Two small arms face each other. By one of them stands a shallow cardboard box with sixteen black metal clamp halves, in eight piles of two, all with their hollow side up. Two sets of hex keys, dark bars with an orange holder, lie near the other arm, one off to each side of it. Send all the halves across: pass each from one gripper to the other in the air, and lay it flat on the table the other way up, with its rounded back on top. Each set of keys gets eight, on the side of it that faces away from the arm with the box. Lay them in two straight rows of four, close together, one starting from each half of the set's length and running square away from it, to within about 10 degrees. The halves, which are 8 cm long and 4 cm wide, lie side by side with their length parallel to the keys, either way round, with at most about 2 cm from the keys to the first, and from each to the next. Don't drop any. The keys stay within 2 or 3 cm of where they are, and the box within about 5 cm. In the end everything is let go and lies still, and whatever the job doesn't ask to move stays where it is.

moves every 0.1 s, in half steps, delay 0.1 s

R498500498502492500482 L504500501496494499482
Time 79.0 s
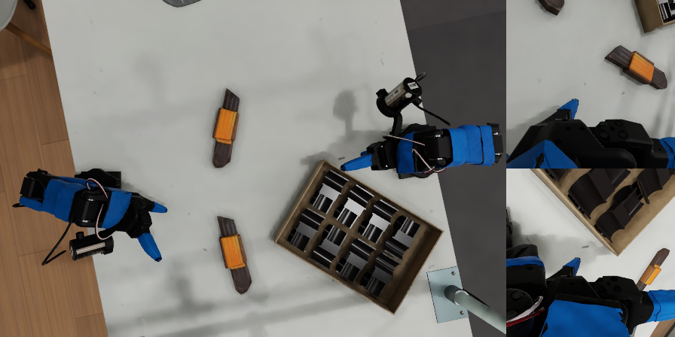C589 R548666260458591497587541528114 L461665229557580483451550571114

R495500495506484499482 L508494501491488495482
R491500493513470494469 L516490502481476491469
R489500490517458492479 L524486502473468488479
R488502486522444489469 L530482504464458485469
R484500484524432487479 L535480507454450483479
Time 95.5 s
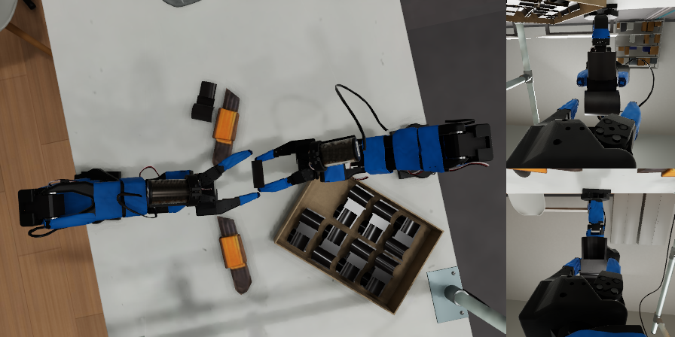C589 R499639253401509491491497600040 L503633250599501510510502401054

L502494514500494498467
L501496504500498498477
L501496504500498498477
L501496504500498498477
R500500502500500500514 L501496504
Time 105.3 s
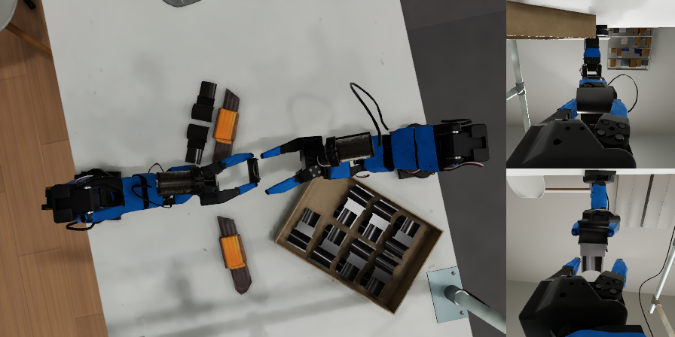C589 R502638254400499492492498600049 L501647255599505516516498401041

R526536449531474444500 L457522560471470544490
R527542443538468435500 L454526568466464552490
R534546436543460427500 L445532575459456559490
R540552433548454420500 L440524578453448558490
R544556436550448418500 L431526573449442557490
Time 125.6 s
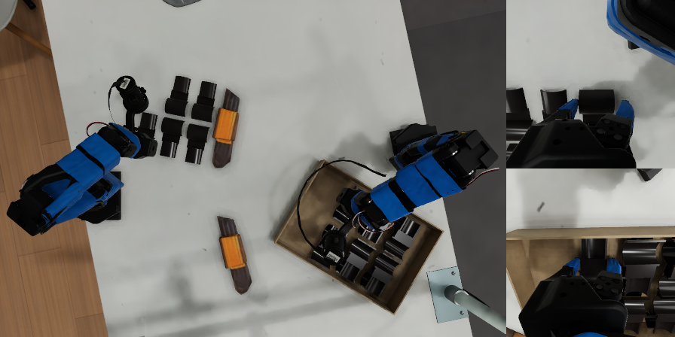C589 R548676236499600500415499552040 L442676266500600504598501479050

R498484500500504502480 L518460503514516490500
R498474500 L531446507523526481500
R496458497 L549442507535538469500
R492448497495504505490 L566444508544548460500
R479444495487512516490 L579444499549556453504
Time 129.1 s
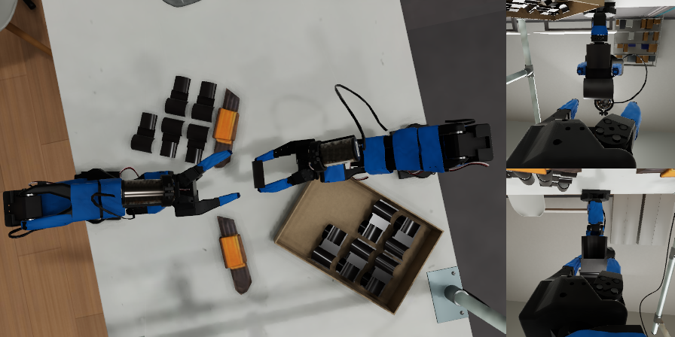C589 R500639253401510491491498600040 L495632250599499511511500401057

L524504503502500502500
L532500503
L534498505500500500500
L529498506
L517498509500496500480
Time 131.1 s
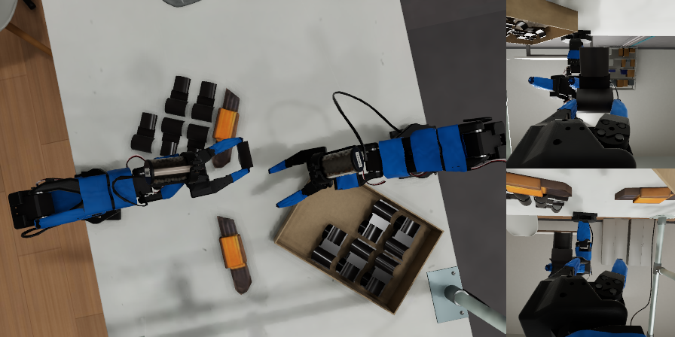C589 R506644247408535483479495598049 L496639262593524526527499404041

R559552412541448425500 L436546608466446556490
R569558413548442422500 L423556610457440558490
R574556424551442427500 L410560602449436559490
R576554434553442431500 L402558591445436555490
R570548448549448441500 L398554574444438548490
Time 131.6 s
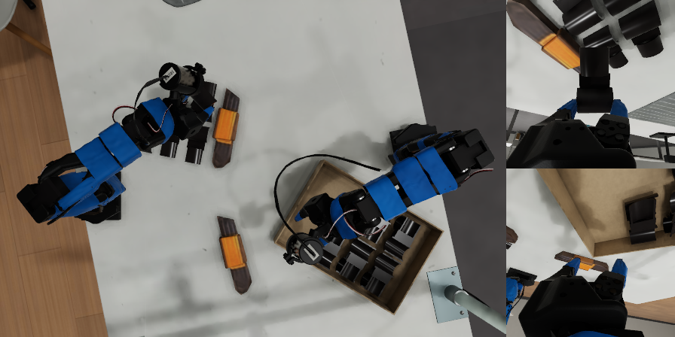C589 R522657226462590477434491575049 L475656289543581540574495433041

R563542459544454450500 L400550558444442540490
R546532474531466466500 L415542542451450531490
R531522484521476479500 L427534532460458522490
R519512495512486488500 L451522519472470514490
R510508497505492495500 L468510511483480508490
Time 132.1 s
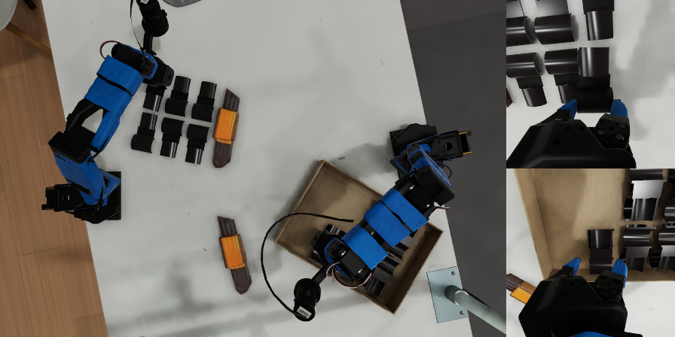C589 R533664218497600498415498552049 L451669300501600506596501473041

R506504501503494496500 L487502504493492503490
R508504501505494497500 L493498503
R506504501503494496500
R508506501505494497500
R506504501
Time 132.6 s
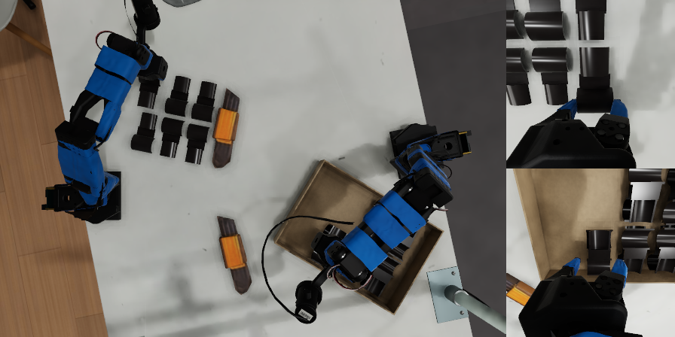C589 R534665218498600499414499551049 L448670301498600502598502478041

R504504501
hold
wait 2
R500506500 L504504501502502498490
R500514500 L506508501504504499490
R500522500 L506514503507504497490
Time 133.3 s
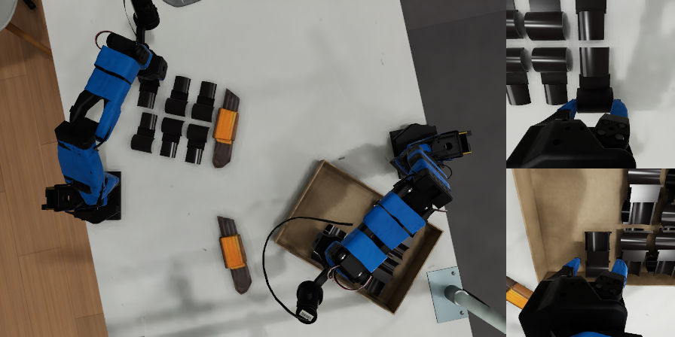C589 R534665218499600500413499550049 L448670301498600502598502479041

R502530502 L504520503
R502532502 L502524500
R502530502 L502526500
R504520499500502500495 L502522498
R507510497500502500495 L502514498
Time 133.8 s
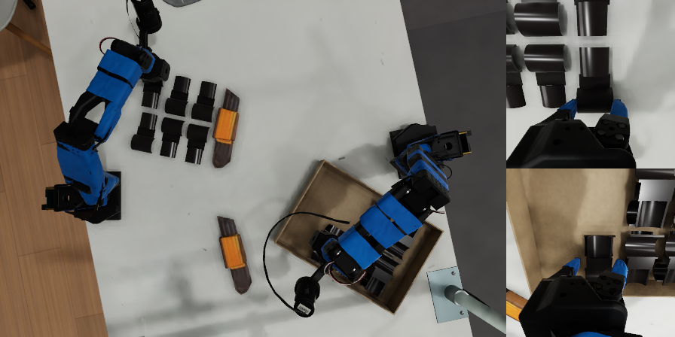C589 R534672218499600500413499549049 L449674301499600505598502479041

R507502495498502502492 L504508499500500500514
R505500497498502502494 L505506497498500500508
R503498496500502502475 L505502497500502500506
R498498498498504502477 L505502495
R498496500500504502480 L503492496
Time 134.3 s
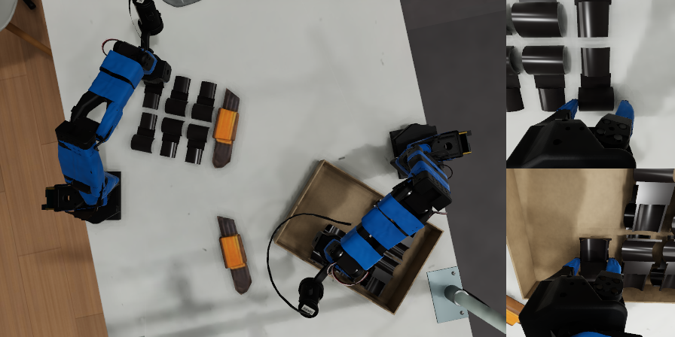C589 R536673217499600500412499547040 L449676301499600504598502479049

R500496500500504500480 L505480497
R498482500498504502480 L520466491509512495500
R498472500 L533460485517522492500
R492458501495508505490 L555456472531534482500
R484448502491510509490 L571460460540544478500
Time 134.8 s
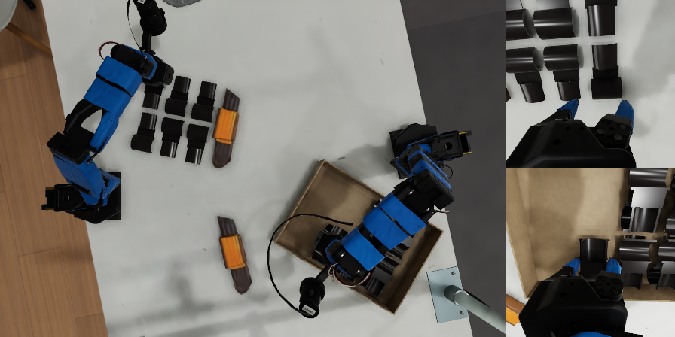C589 R537671218500600501412499548040 L454667300506599515595499470049

R464444509476520523490 L585452442549554467504
R447448514464530535490 L589448430553558459500
R433452533455542548490 L590444412556562450508
R427456544451548557490 L586442399555566443506
R420452561448552567490 L573442391549564441500
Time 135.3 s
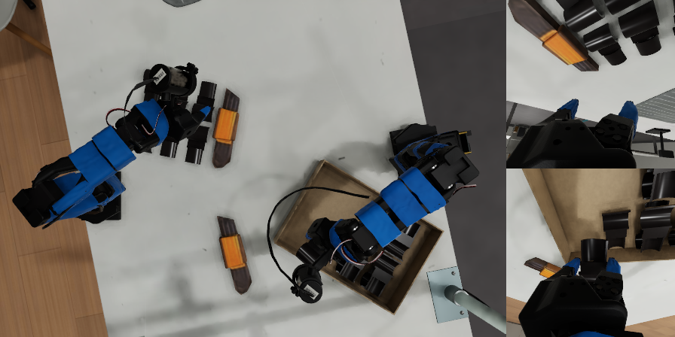C589 R525658221468592477427491567040 L479651283558569544566493425055

R421448571448554575490 L561442388542560437500
R429450583452552576490 L544450395531552442500
R432450589456550576490 L533454400526546445500
R445456587465544570490 L520468422518536458500
R456462582473538563490 L511480439512526471500
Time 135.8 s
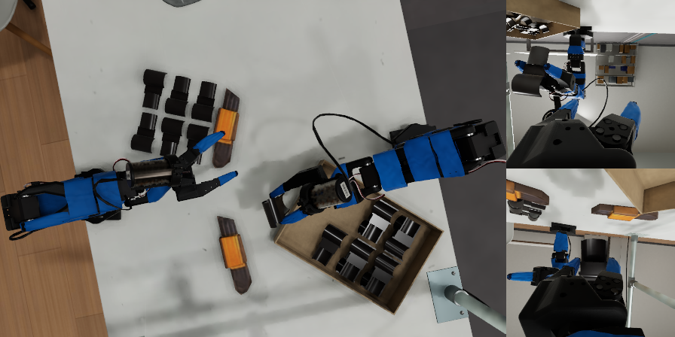C589 R505644240410535475470491595040 L493634257597511520521498402057

R470474564481528550490 L505492464506516485500
R481484550487520534490 L503502482503508496500
R490490529491512519490 L501506492
R496494516495506507490 L501506496
R497494506 L501506496
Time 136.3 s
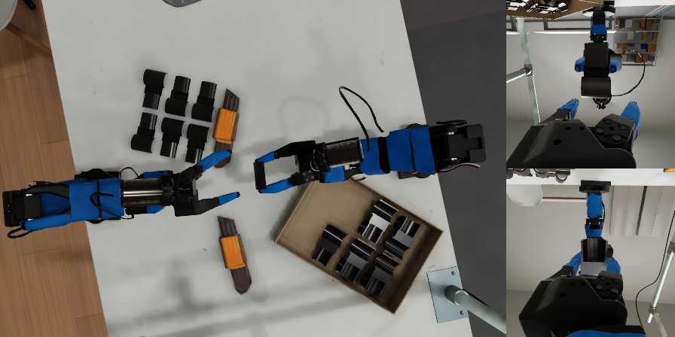C589 R500639253400501490490497599039 L495631250599499511511500401057

R497494506 L501506496
R499494504 L501504496
R499490504 L499506496
R499490504 L498506498
R499492504
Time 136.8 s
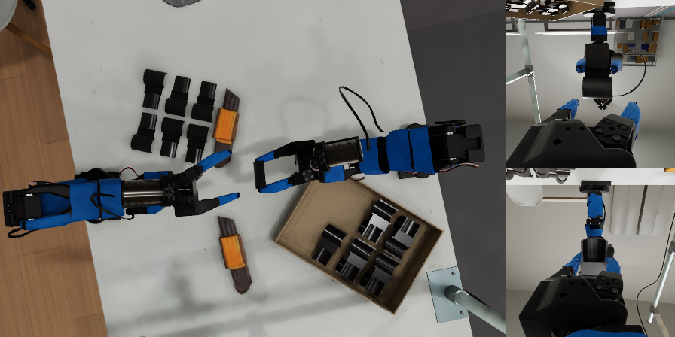C589 R500640253400501491491498600039 L495632250599500511511500401057

R500494502
R500494500
hold
hold
hold
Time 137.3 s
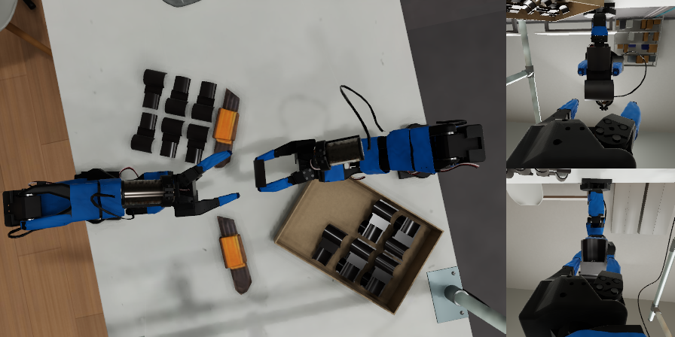C589 R500639253400500491491498600039 L495632250599500510510501401057

hold
L510494503500500498500
L517488507501498496500
L527488506
L535490507
L535494507
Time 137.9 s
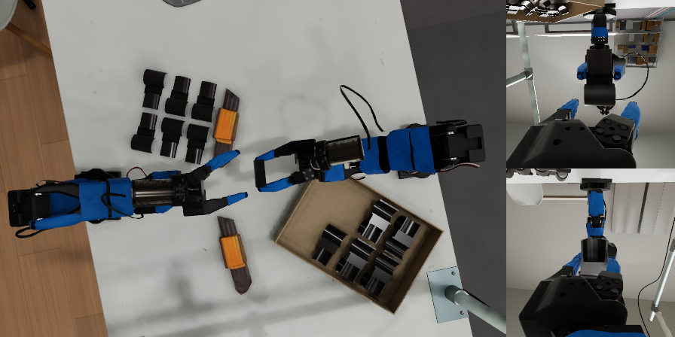C589 R500639253400500491491498600039 L499633250599501510510501401057

L534492505
L521494511501496496481
L508492515501494496481
L502494514500496498466
L501496506500498500476
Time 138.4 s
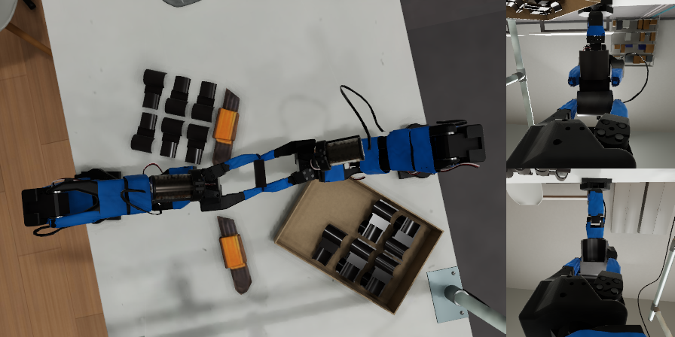C589 R500639253400500491491498600039 L504632252599500513513501401042

L501496504500498500477
L501494504500498498477
R500502502500500500514 L502494502
R499502504500502500511 L500492502
R502500502500500500509 L498490502501500496490
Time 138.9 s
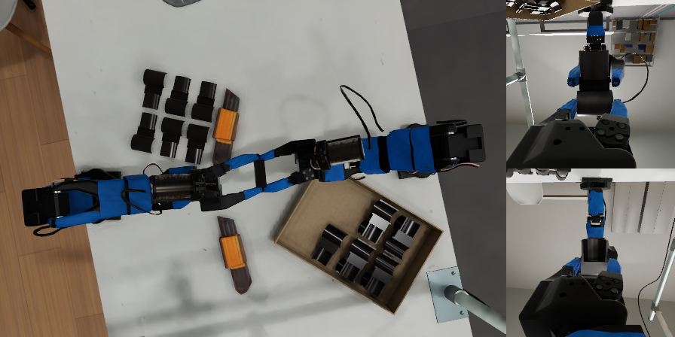C589 R499638253400499491491498600044 L504633253599501513513501401042

R508506503 L496488501
R519516495504498488500 L482494510500496500490
R528526486507494481500 L471498516499492504490
R529534466513486466500 L455516542495482519490
R530536448517478454500 L444526567491470533490
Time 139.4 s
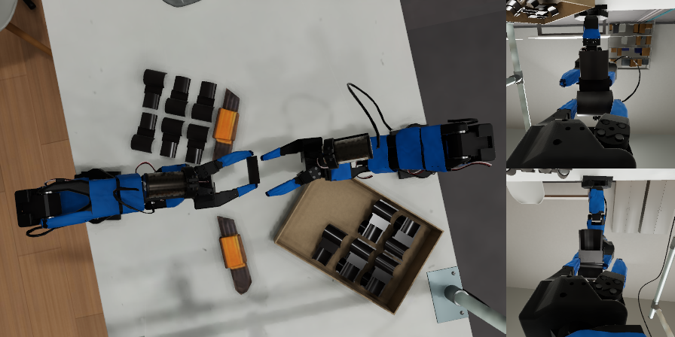C589 R502638253401504490490498599049 L500633255598505517517501401042

R537538431525468443500 L427538586485458546490
R542546421532460432500 L414546592478452553490
R553550413539452427500 L392554591467442558490
R561556412546446420500 L378554585461438561490
R570562421552444421500 L371552566453434556490
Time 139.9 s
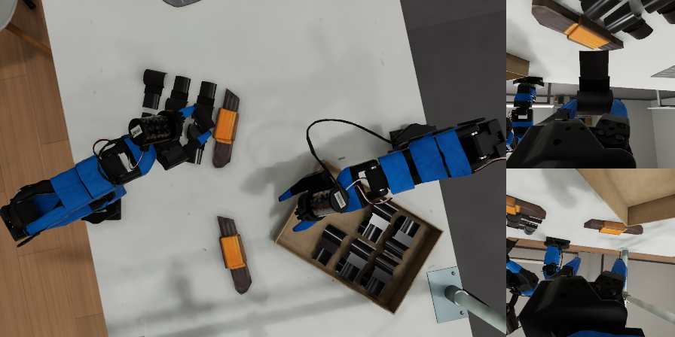C589 R513650234428563471456490589049 L475648278567558547557501418041

R571556428553444427500 L368558545446434553490
R572550440552448435500 L371562522441438546490
R566546451549450443500 L382556505440440538490
R553536467541460457500 L404546492445450528490
R542530478531470468500 L423538485453456519490
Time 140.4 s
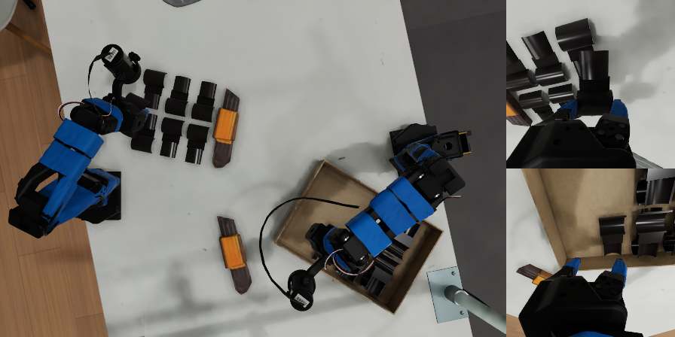C589 R529662218487599490419495559049 L441664284509597524592502460041

R526518490519482483500 L449524486466468511490
R513514496509490491500 L467518489477480507490
R510510501505494495500 L484506496490490503490
R510508501505494495500 L494500497
R510506501505494495500
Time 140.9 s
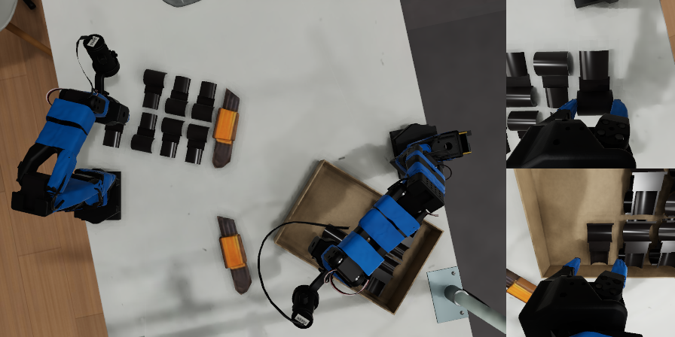C589 R532664216497600498414498551049 L431669280498600501598502478041

R508508501505494495500
R508508501505494497500
R506506501503496496500
hold
hold
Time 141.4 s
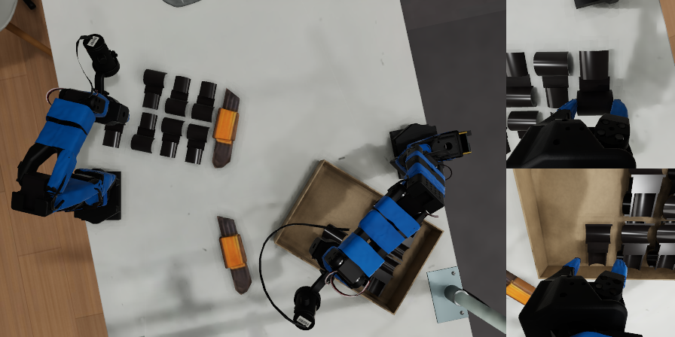C589 R533664216498600499413499550049 L431669280498600501598502478041

hold
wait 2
R500508500 L502504502502502498490
R498514500498500502500 L502510500504504499490
R500530500500500500500 L502518498
R502542502 L501524496
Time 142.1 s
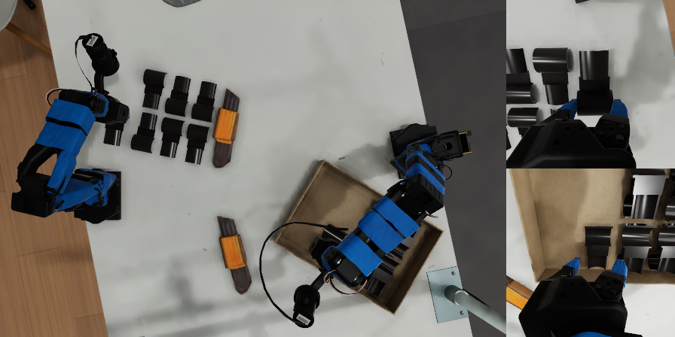C589 R533667216499600500413499549049 L431670281499600504598502479041

R502540502 L501528496
R504542503 L501530496
R504528499500500500495 L501524496
R508518497500502498495 L501516496
R505504495500502500492 L503510496500502500514
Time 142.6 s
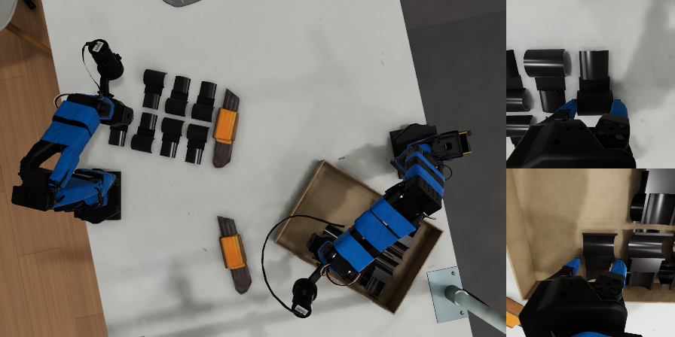C589 R534676216499600500412499548047 L431675281499600505598502479041

R503498496498502502494 L505506497500500500508
R501498496498502502475 L503504494498502502506
R498500498498504502477 L501502494
R498498500498504502479 L501492492
R498496500500504500479 L503482494
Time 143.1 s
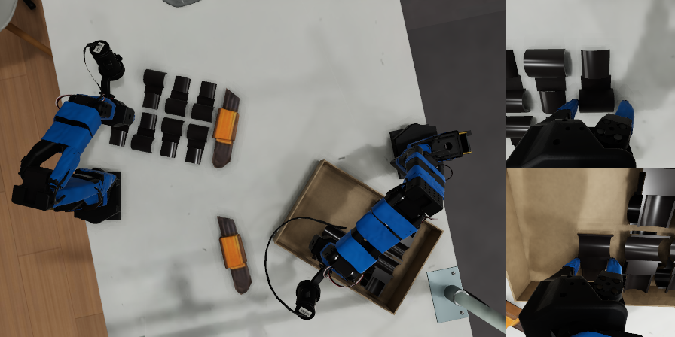C589 R535676215499600500412499547040 L431675281499600505598502479049

R498484500500504500479 L516470500508510497500
R498472500 L529462506519520495500
R494456497495504503490 L552466506532532489500
R490444497493504507490 L566474504541542484500
R478442501484512516490 L588474495550552473504
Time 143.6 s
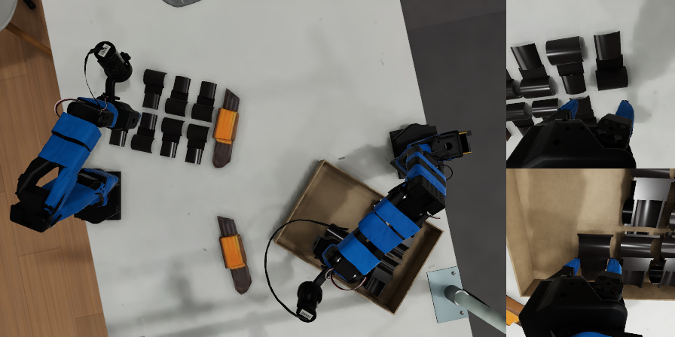C589 R536672216501600502412500547040 L440666283508597523593502463049

R465442505476520525490 L605472487558558464500
R451450519464530535490 L616468469557562454508
R441460532457538544490 L618466451554566447506
R430456548451546556490 L616468428547566440500
R425452558448550565490 L606474412537564441500
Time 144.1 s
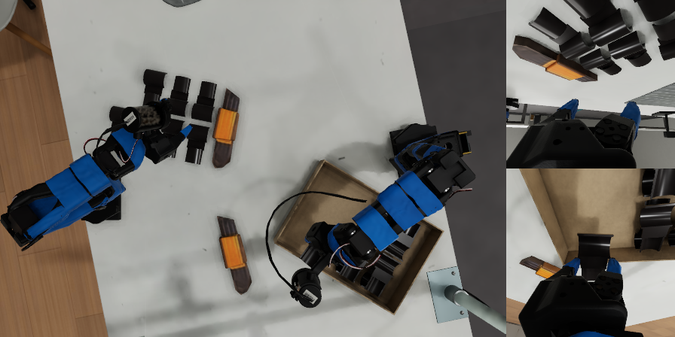C589 R525659219469592477425491565040 L471655277565558548559500419057

R425450572447552573490 L589476406527558443500
R428448580448552577490 L571480403520552448500
R435448587454548578490 L553480417515542456500
R444452589461544575490 L538480431509532463500
R458458581470538568490 L523486457505520477500
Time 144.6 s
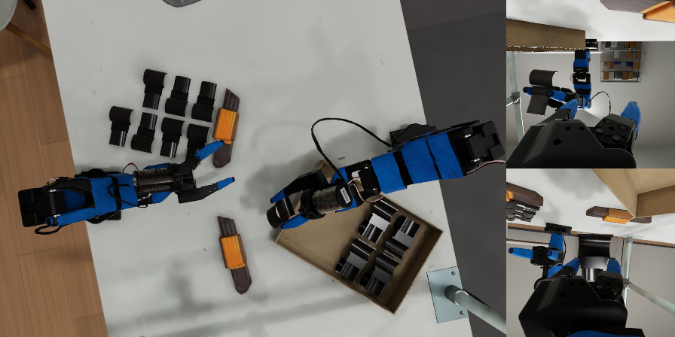C589 R506645238410534472467490594040 L492647254598507517517500401057

R469470574477532557490 L507498479503510490500
R477478557484522542490 L501500490
R486488542490516527490 L501504494
R493486523493508517490 L501504496
R497488510497504508490 L501504496
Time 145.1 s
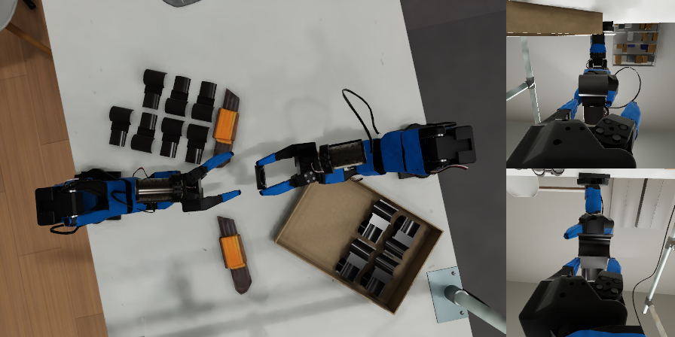C589 R500640252401493490490496599040 L495646250599499511511500401057

R497488504497502506490 L501502496
R497488504497502506490 L499504496
R497488504497502506490 L498504498
R497488504497502506490
R497490504
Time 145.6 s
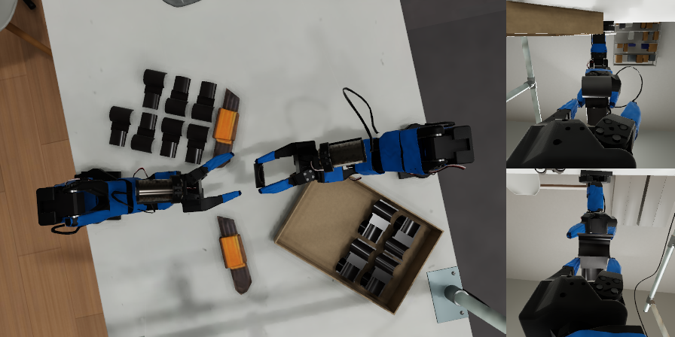C589 R500639253401492490491497600040 L495646250599498511511501401057

R499494504
hold
hold
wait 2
L508500501496500499500
L514500502494500497500
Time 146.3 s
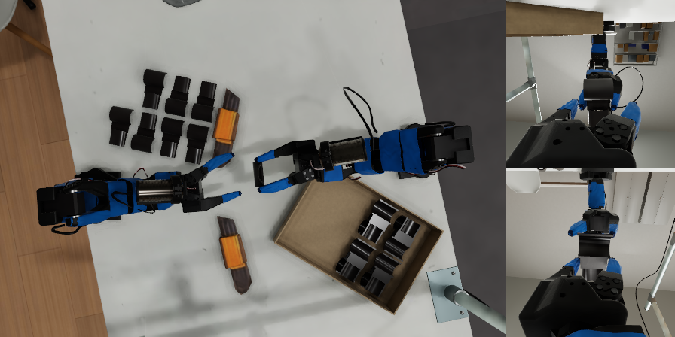C589 R500639253401491491491497600040 L495646250599499510510501401057

L526500504
L536502503496500497500
L536500505
L531500507
L519498511498496500481
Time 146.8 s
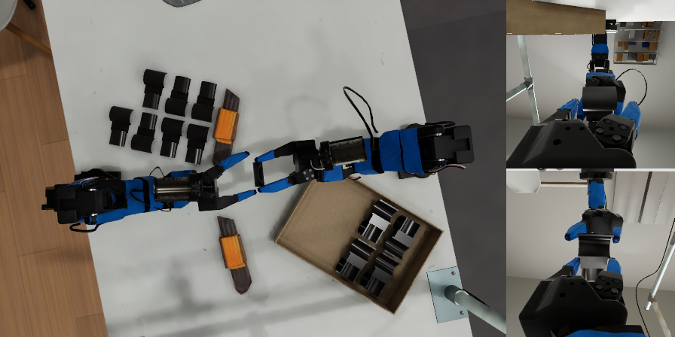C589 R500639253401490491491498600040 L502646251599497510510500401057

L508500515498494500481
L502502512498496502466
L501500506498498502476
L501500504498498502477
L502502502498500502477
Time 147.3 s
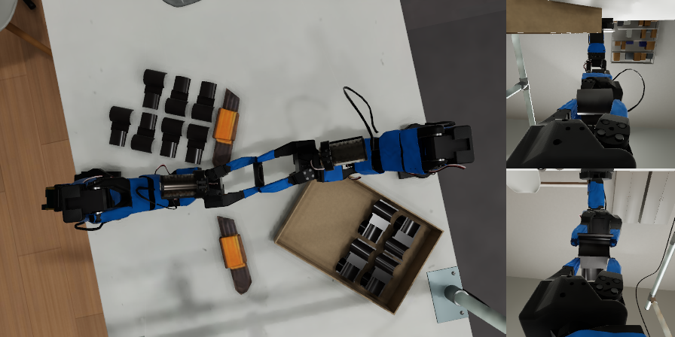C589 R500639253401490491491498600040 L504646252599496512512500401041

R500500500500500500514 L502500502498500500477
R500500502500500500510 L502498502
R502500502500500500508 L500496502498500498490
R506506503 L498486502499500494490
R517514494501496490500 L486490510498496498490
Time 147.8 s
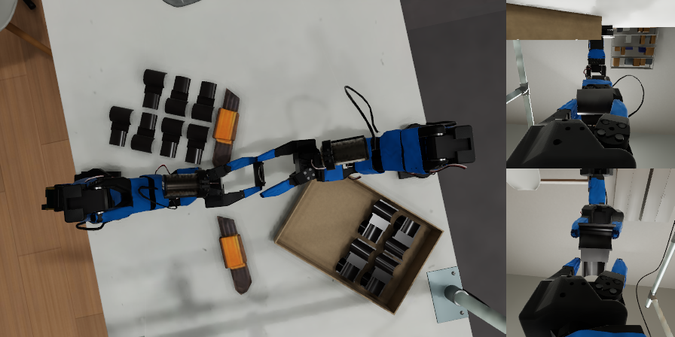C589 R500637253401488491492498600049 L504648252599500512512499401041

R527520484500492484500 L477492517500492502490
R532530460505482468500 L465504545497482518490
R535536438507474454500 L453512570495470532490
R544534418514464443500 L438518592489460545490
R550536406520458432500 L430522605484452554490
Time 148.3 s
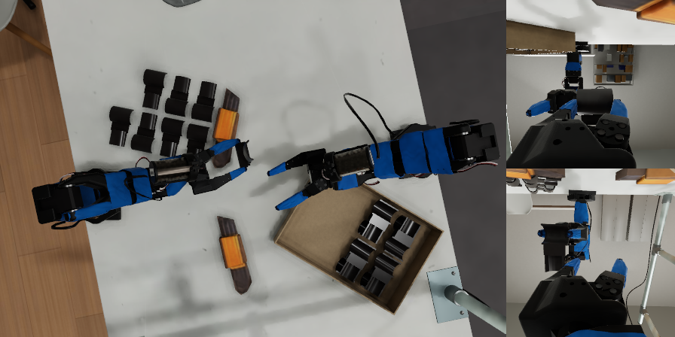C589 R506643245403515480479498598049 L494650263594519528529499404041

R565538400529452425500 L407528608473444561490
R580544397538448421500 L393526606465440562490
R593548405546446424500 L379524591455436556490
R597548419553448427500 L374526574450438553490
R594544435556452437500 L375530550443440546490
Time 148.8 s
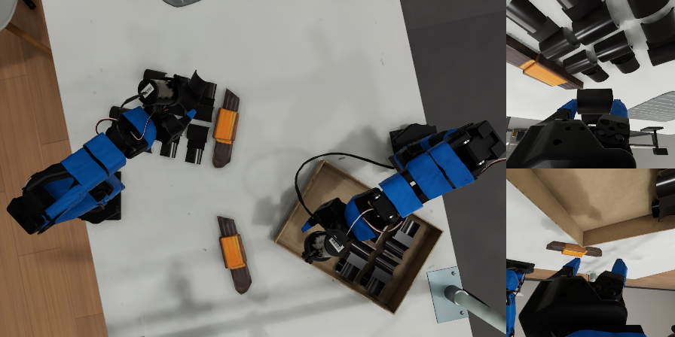C589 R525655221452580464438498579049 L465661288541578547574501433041

R591540447557454446500 L378526535442442538490
R576534465551462459500 L399522515448452527490
R563528473541470470500 L414516508455458518490
R541520486527482482500 L439510501468470511490
R523514493516488490500 L457506502479478505490
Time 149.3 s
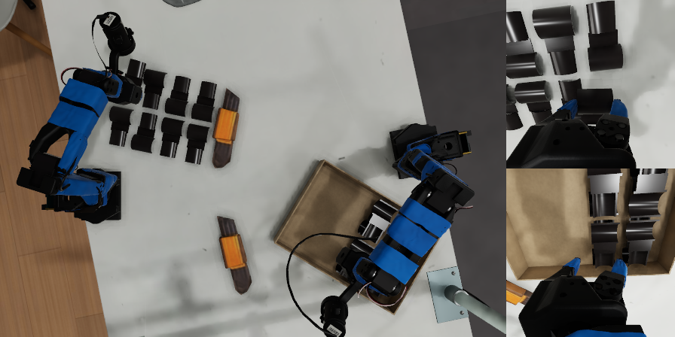C589 R544664210496600495416499554049 L436669292500600509596502472041

R512506500507494495500 L482502501492490503490
R508504501 L493498503
R506504501 L500496502
R506504501 L500496502
R506504501 L500496502
R506504503 L500496502
R504504503
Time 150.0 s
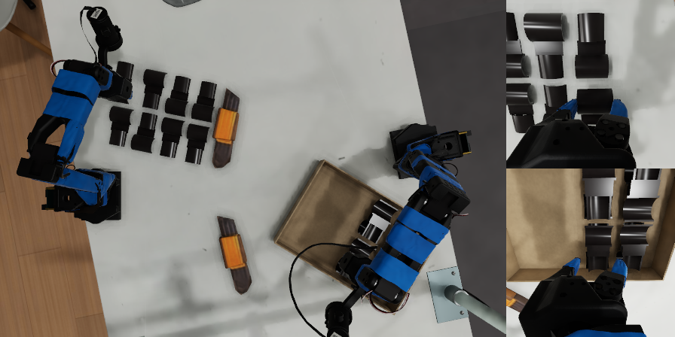C589 R546664209498600499414499552049 L432670291498600501598502479041

hold
hold
hold
R502508500 L500504502
R500514500 L500508502502502500490
R502524502 L500518500
